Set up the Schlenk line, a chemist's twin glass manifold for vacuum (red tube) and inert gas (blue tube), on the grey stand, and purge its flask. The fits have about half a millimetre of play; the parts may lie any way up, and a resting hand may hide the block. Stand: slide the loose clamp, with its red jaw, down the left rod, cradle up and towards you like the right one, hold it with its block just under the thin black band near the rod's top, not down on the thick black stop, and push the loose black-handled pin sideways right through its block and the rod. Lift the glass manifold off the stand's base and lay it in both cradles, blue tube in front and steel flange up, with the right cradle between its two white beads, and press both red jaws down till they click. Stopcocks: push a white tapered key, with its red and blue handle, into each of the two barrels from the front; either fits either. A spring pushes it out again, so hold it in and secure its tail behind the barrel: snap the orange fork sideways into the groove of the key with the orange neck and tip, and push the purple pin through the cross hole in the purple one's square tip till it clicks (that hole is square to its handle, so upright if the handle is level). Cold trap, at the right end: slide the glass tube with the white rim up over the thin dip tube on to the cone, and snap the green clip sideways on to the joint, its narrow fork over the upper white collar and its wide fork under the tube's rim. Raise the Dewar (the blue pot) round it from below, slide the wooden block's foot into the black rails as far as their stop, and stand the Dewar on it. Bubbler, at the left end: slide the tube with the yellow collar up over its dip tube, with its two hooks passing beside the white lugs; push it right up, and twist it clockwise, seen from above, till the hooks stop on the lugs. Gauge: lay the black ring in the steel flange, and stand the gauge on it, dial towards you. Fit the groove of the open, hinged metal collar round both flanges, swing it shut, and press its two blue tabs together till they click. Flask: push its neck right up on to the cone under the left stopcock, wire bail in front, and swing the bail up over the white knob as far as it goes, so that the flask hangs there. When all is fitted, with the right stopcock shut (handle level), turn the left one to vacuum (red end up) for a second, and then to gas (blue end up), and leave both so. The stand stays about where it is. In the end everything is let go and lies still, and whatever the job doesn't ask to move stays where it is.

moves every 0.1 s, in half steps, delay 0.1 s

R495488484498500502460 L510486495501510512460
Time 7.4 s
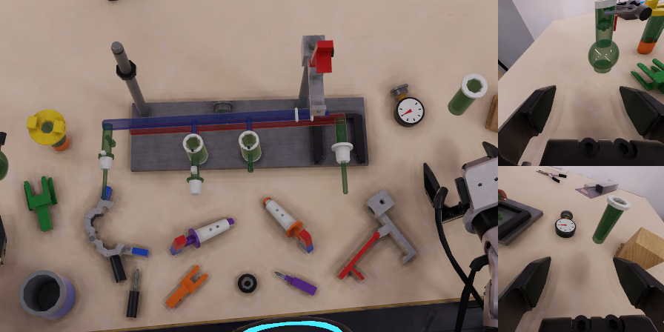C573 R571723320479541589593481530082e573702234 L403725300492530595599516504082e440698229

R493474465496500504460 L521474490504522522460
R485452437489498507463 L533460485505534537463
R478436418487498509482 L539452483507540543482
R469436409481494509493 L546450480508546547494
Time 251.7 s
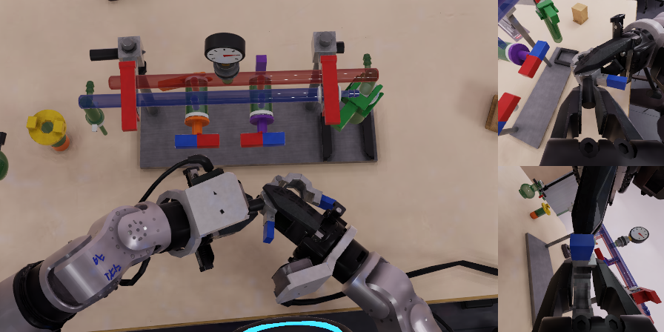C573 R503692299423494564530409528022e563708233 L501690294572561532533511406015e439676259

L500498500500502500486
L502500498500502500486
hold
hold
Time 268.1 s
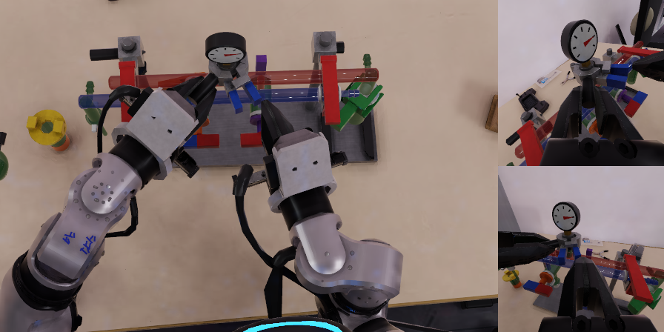C573 R503667317468508594595500532000e531697267 L489668323557525578574527438015e443680262

R483512489e510504501
R485512489e514504503
R485514491496496498500
R489512493496496498500
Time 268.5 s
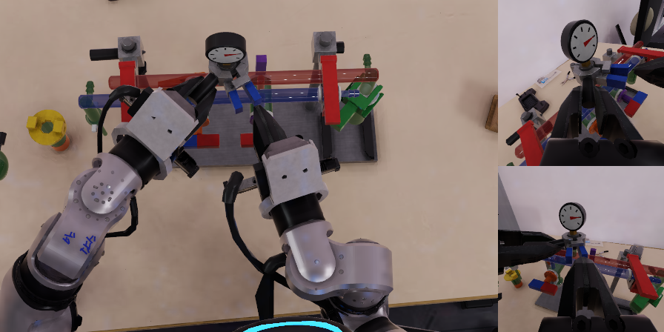C573 R501667315467507594595499533000e531697267 L489668323557525578574527438015e443680262

R496512500
R498512500
R498512500
R498512500
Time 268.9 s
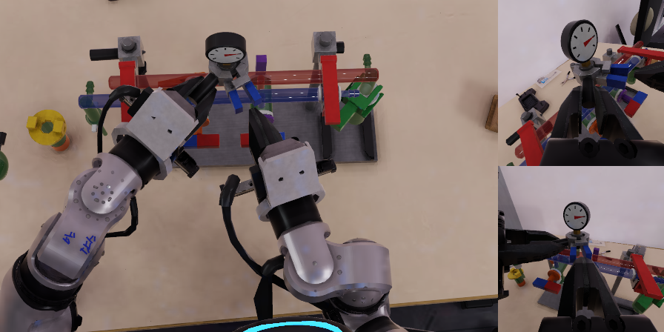C573 R500667315467508594594499533000e532697267 L489668323557525578574527438015e443680262

R498510500
R500506500
hold
hold
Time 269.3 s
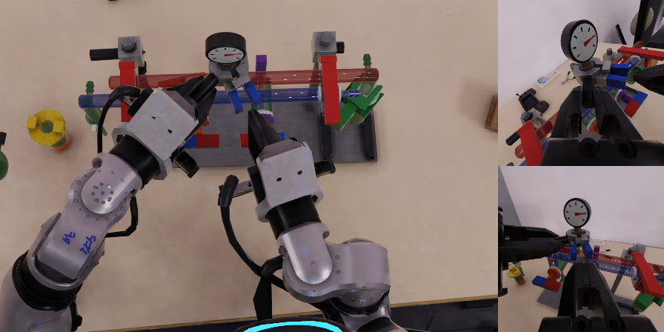C573 R500668315467509594594499533000e532697267 L489668323557525578574527438015e443680262

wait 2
R498500506500500500540
R495500512500500500540
R497500512500500502531
R497496514500502502511
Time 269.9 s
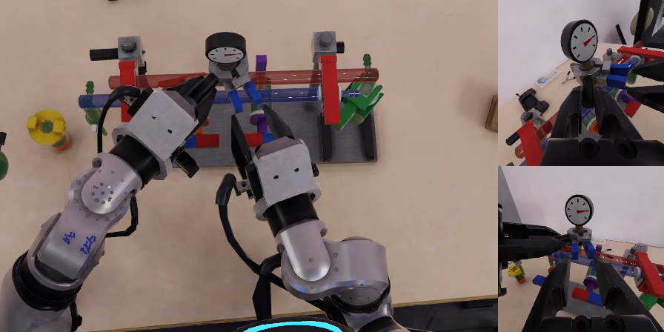C573 R499669316467510594594499534040e534697268 L489668323557525578574527438015e443680262

R497496514e523490514
R499496514e525490514
R495496512
R489494511
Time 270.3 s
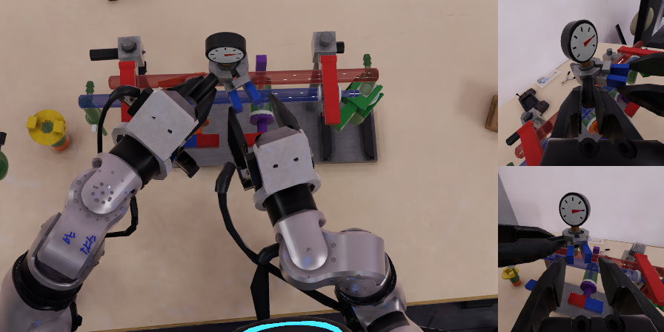C573 R499669319467511594594499533042e537696269 L489668323557525578574527438015e443680262

R495494512
R501494508
R504492504
R504492502
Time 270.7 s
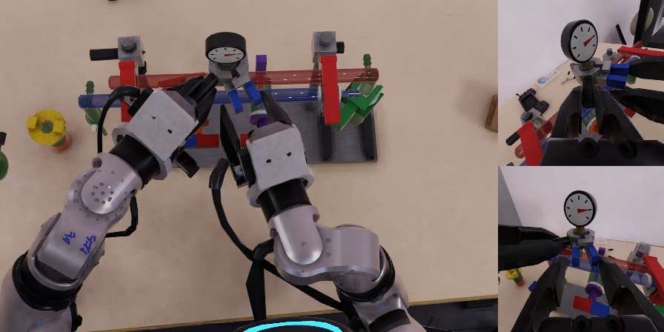C573 R498670319466511593594499534042e537696270 L489668323557525578574527438015e443680262

R506492502
R506492502
R504492502
R504494502
R502496502
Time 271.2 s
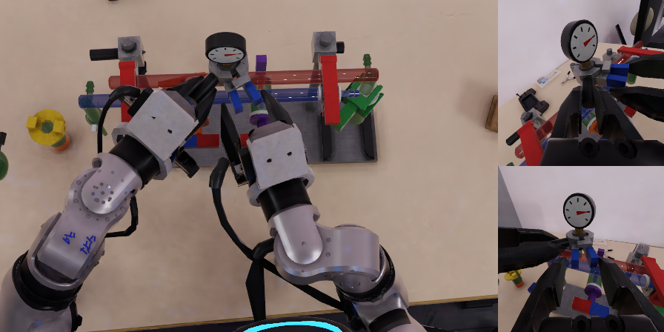C573 R498669320467510594594499533042e537695270 L489668323557525578574527438015e443680262

hold
R498498500500500500460
R496500498500500500460
R496500498500502500473
